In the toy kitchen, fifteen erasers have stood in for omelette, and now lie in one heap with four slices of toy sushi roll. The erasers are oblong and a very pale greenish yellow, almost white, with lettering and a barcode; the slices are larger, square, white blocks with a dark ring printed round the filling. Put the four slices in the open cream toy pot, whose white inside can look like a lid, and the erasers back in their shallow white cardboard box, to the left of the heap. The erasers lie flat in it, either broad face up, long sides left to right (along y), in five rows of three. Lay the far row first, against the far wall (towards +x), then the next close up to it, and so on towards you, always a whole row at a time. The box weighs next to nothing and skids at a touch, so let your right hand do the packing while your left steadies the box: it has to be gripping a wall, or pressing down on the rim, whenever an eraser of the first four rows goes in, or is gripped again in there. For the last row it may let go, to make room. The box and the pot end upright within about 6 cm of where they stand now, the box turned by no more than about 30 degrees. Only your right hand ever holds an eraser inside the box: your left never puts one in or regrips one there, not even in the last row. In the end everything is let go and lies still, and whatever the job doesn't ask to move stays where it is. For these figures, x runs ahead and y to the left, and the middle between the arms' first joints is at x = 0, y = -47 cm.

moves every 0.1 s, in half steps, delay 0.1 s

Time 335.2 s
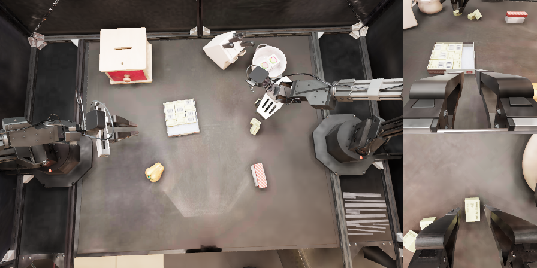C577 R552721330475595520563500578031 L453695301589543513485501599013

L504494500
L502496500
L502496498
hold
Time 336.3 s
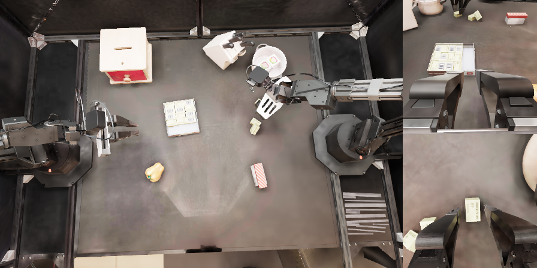C577 R552721330475595520563500578031 L454694301590542513485501599013

R502506500
R502506500
R502506500
R500504500
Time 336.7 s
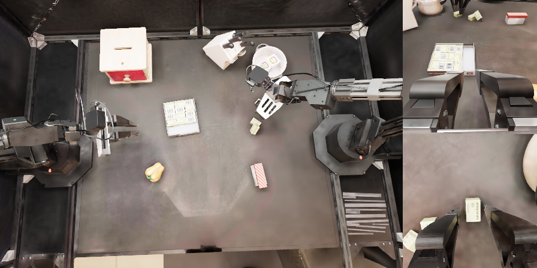C577 R552721330476595519563500578031 L454694301590542513485501599013

hold
hold
hold
R502502500500502500478
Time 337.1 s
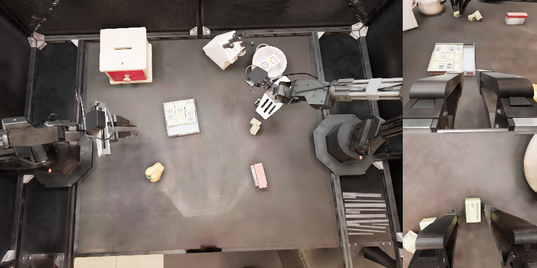C577 R552722330476595519563500578031 L454694301590542513485501599013

R500500500500500500478
R502502500500500500488
R500500500500500500492
R500500500502500500492
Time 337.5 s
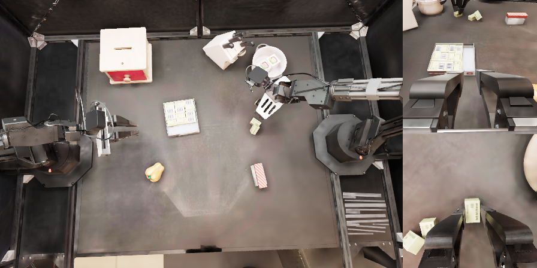C577 R552722330476595519563500577019 L454694301590542513485501599013

R500500500500500500492
hold
hold
R500468498506500510490
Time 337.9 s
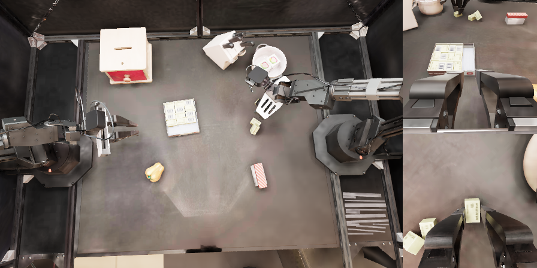C577 R552722330476595519563500577019 L454694301590542513485501599013

R500434500511500521490
R472440489505490516490
R447466474500480506490
R437482467496478500490
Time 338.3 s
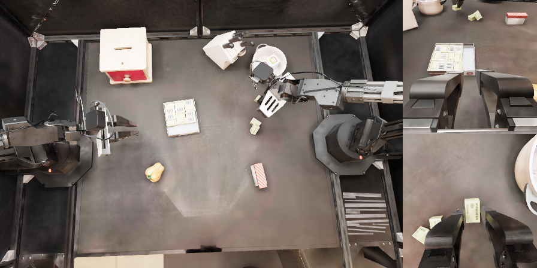C577 R549714330468592522561502579019 L454694301590542513485501599013

R431488467494478498490
R425492469494476498490
R419494466494474498490
R441494473496482498490
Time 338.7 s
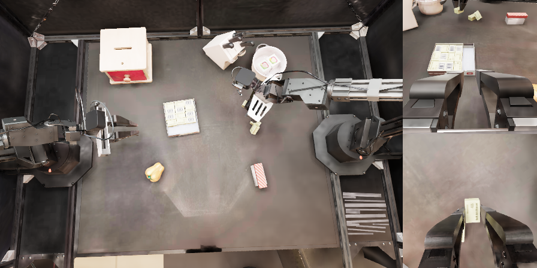C577 R537712325467593514549504587019 L454694301590542513485501599013

R441496471496482498490
R433494471496478500490
R422494464496474498490
R441494473496482500490
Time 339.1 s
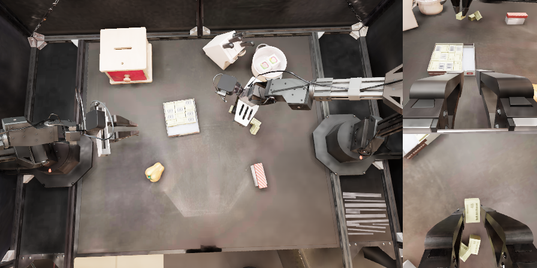C577 R526712321467594508537505593019 L454694301590542513485501599013

R439494471496480500490
R431492469496478500490
R420490464496474500490
R441490471496482502490
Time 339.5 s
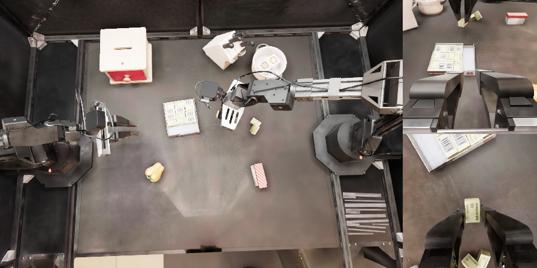C577 R515713316468595502525507597019 L454694301590542513485501599013

R441490471498482502490
R431490469498478502490
R422488462496474502490
R441488467496480502490
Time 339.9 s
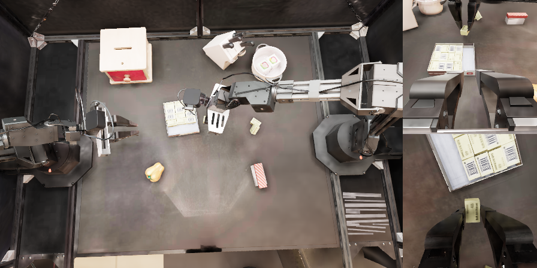C577 R504713312469595496513508599019 L454694301590542513485501599013

R441480469496482504490
R431476469498478504490
R426472465498474504490
R441474469498480504490
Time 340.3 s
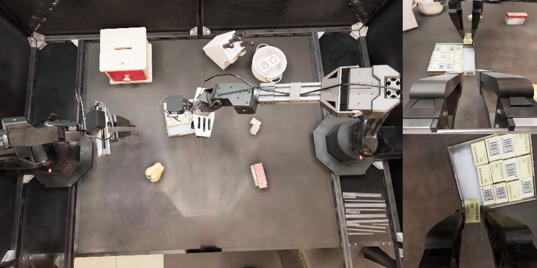C577 R494712308470595491500510600019 L454694301590542513485501599013

R451484482496486504490
R454492494498488504490
R456494500498490504490
R464492504498492504490
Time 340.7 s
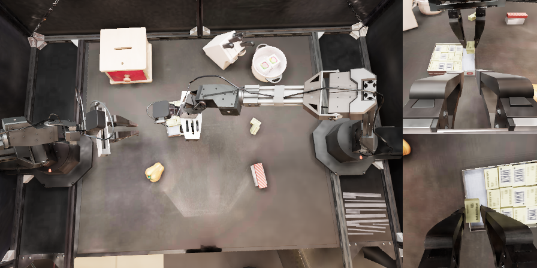C577 R485713305471595487491511599019 L454694301590542513485501599013

R470490505498494504490
R474486505498494506490
R478484505498496506490
R478484503498496506490
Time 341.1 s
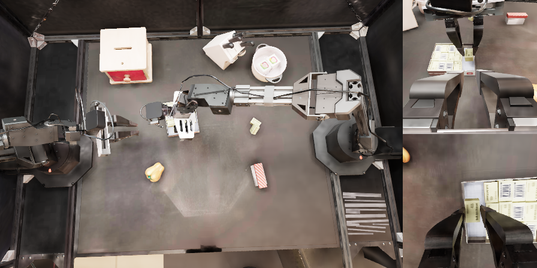C577 R481715306472595485486511598019 L454694301590542513485501599013

R478484503
R478484503498496504490
R484480503
R490480502
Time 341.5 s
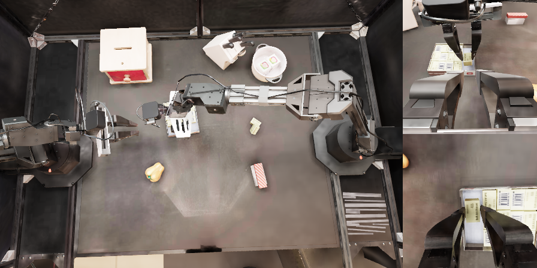C577 R479716306472595484484512598019 L454694301590542513485501599013

R492478502
R492476502
R494476502
R496480502
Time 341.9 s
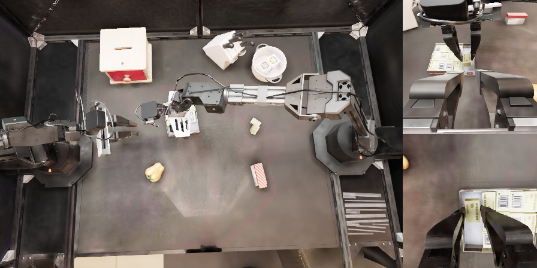C577 R478716306472594483484512598019 L454694301590542513485501599013

R496482502
R496482502
R498484500
R498486500
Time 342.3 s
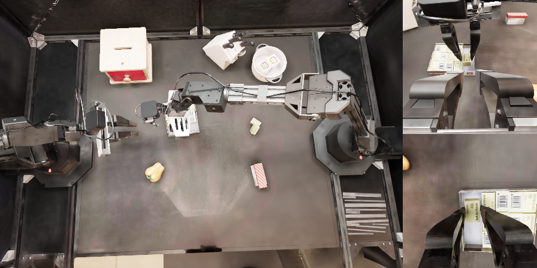C577 R478715306471594483484513598019 L454694301590542513485501599013

R498490500
hold
hold
hold
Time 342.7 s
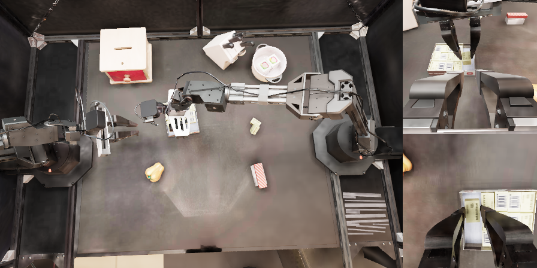C577 R477714307470594483484512598019 L454694301590542513485501599013

R498504496
R494510496
R496516496500502498490
R498524494
R498524496
R500530494498500494490
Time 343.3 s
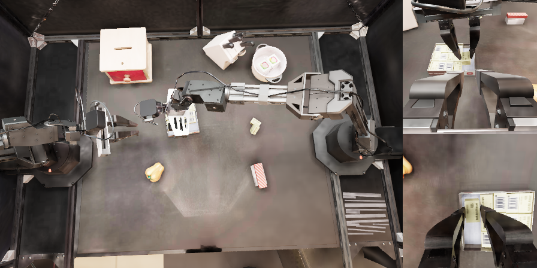C577 R477713307469594484484512598019 L454694301590542513485501599013

R502538494498500492490
R504544494498500492490
R504538494498500492490
R504532494498500494490
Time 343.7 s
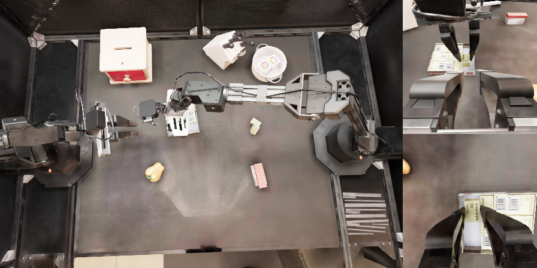C577 R476715307470594483484512598019 L454694301590542513485501599013

R504528494
R504530496
R504528496
R504528496
R502520496
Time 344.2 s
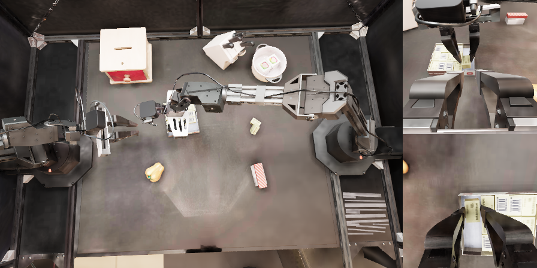C577 R477717307471594483484513598019 L454694301590542513485501599013

R500512498
R500506498
hold
hold
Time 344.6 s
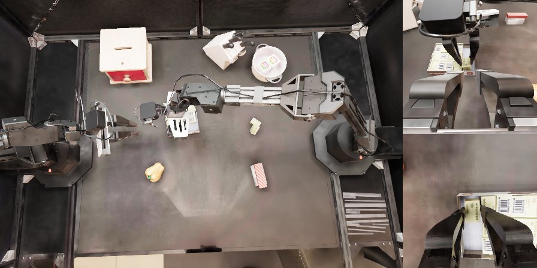C577 R477719306473595483484513598019 L454694301590542513485501599013

hold
R498502498
R494502498
R492500502
R494500506502500502490
R498498504
R500500504
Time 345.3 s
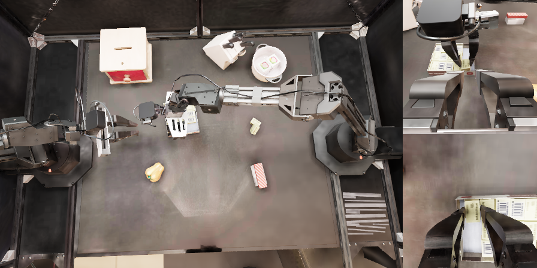C577 R476719307472594483485513598019 L454694301590542513485501599013

hold
hold
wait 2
R502498502500500500514
R502498502500500500505
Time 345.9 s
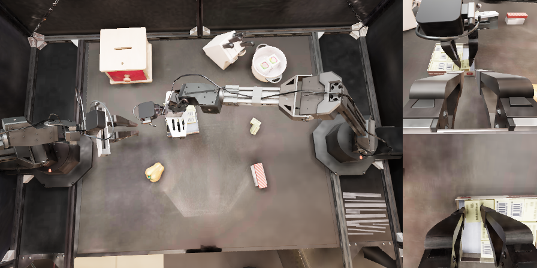C577 R475719307471594483485513598020 L454694301590542513485501599013

hold
hold
hold
hold
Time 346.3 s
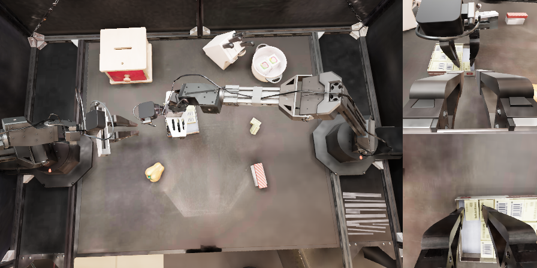C577 R475719307471594483485513598023 L454694301590542513485501599013

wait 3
R500484500
R500470498500500504500
R512454503
R524442505502502506500
R546454502508488498500
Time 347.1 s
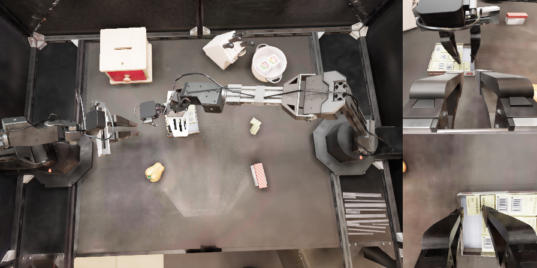C577 R477716307472594483484513598023 L454694301590542513485501599013

R564472501516474493500
R576486499523466489500
R578490495525464489500
R579492488524462491500
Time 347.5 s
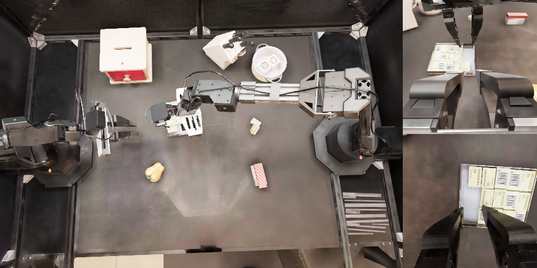C577 R489712308478597489471504596023 L454694301590542513485501599013

R579494486526460493500
R577496487526460495500
R576496491526460497500
R576498491526460497500
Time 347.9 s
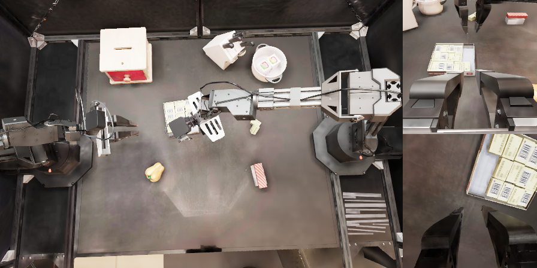C577 R503711307484599499449492586023 L454694301590542513485501599013

R576498491526462499500
R578500491526460501500
R578502491526460501500
R576504491526460503500
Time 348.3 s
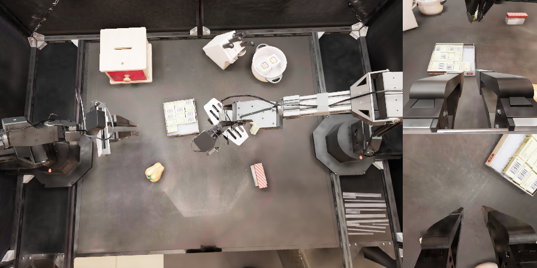C577 R517710306483598511431480569023 L454694301590542513485501599013

R578506491526460503500
R578506491526460505500
R578508491524460507500
R550508492516474505500
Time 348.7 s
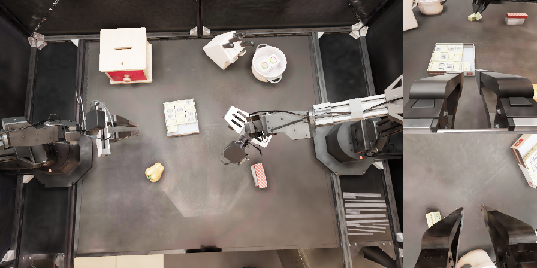C577 R530709305475595521418468547023 L454694301590542513485501599013

R544508494514476505500
R546510496514476505500
R548512494514476503500
R532512495508486500500
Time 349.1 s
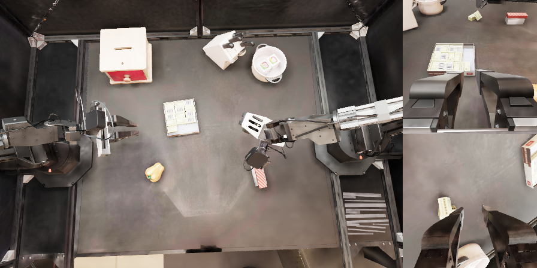C577 R538709304466591524414460530023 L454694301590542513485501599013

R528514495508488500500
R528512497508488500500
R526512495506486500500
R524514495506488498500
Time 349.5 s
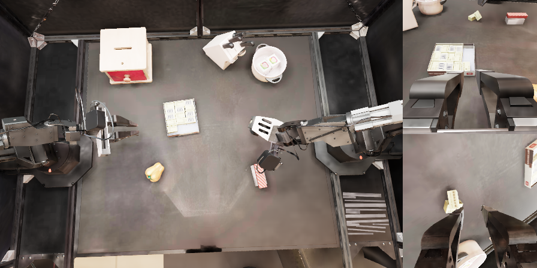C577 R543708304461589526413456522023 L454694301590542513485501599013

R522514497506490498500
R520516495506490498500
R520516497504492498500
R520514497504492498500
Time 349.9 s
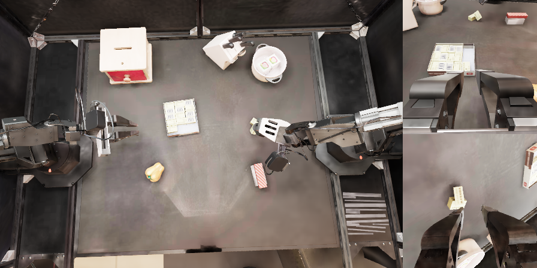C577 R546708303458587526413453515023 L454694301590542513485501599013

R514514497502496496500
R508514496
R506516498
R506516498
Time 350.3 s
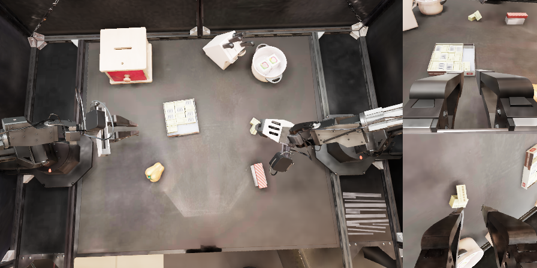C577 R548708303456586526413452513023 L454694301590542513485501599013

R506516498
R506516498
R504514498
R504510500
R500504500
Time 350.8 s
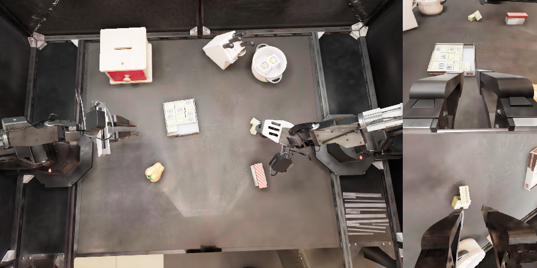C577 R548709303458587526412453513023 L454694301590542513485501599013

hold
hold
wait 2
R498512506500504496500
R499524512500508492500
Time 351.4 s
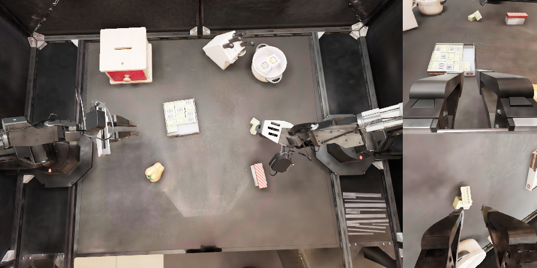C577 R548710303459587526412455513023 L454694301590542513485501599013

R498516510500506494500
R490512510500504496500
R486512507500504494500
R484510507
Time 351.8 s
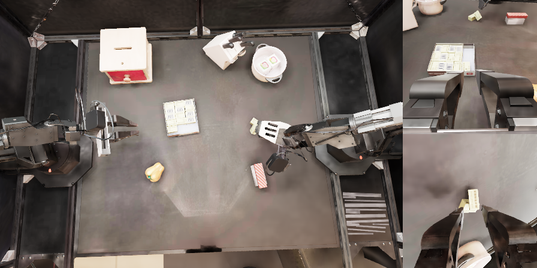C577 R549715304464589527410459515023 L454694301590542513485501599013

R486508507500502496500
R486510505500502496500
R488508505
R488506505500502498500
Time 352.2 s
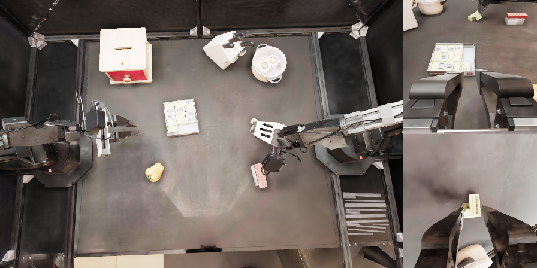C577 R548718304468591528408463515023 L454694301590542513485501599013

R488506505500504496500
R488502505
R492498506
R494494506
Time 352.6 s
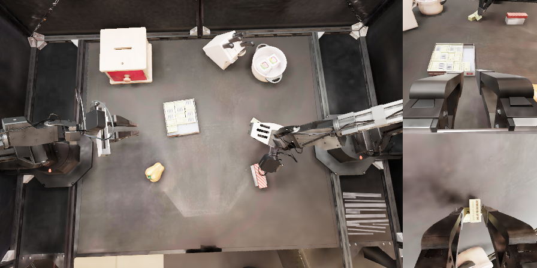C577 R547719304471591528407465516023 L454694301590542513485501599013

R494494506
R494494506
R492494506
R496496504
R498496504
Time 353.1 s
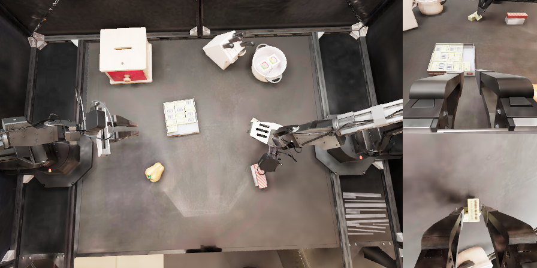C577 R547719305471591528408465516023 L454694301590542513485501599013

hold
hold
hold
hold
R498498500500498502484
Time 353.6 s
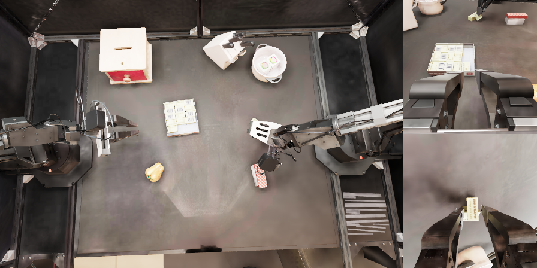C577 R546719305471591528408465516023 L454694301590542513485501599013

R498498500500498502484
R498498498500500502493
R502500500500500500494
R502500500500500500494
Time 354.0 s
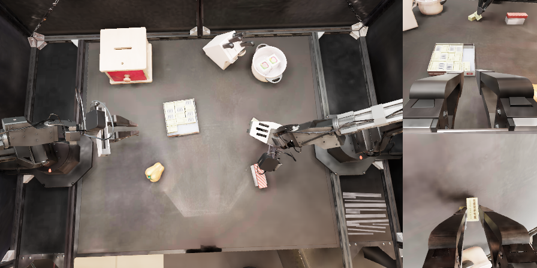C577 R546719305470591528408465516014 L454694301590542513485501599013

R502502500500500500495
hold
hold
R500470498499500512490
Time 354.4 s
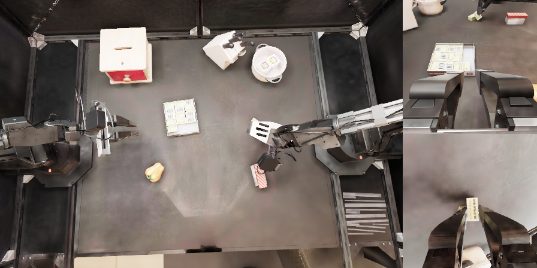C577 R546719305470591528408464516014 L454694301590542513485501599013

R500436500499500524490
R482446507483502515490
R465472512470502499490
R449492522460508490490
